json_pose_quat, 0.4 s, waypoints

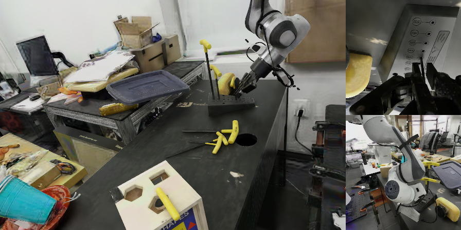R 497 -288 53, 64 27 -72, -39 92 -1, 16. Camera 231 539 463, 54 -70 -47, -84 -50 -22
{"arm": {"position": [0.497, -0.288, 0.053], "rotation": [0.368, -0.187, 0.908, 0.072], "gripper": 0.016}}

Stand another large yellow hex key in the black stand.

{"arm": {"position": [0.480, -0.292, 0.067], "rotation": [0.366, -0.188, 0.908, 0.079], "gripper": 0.015}}
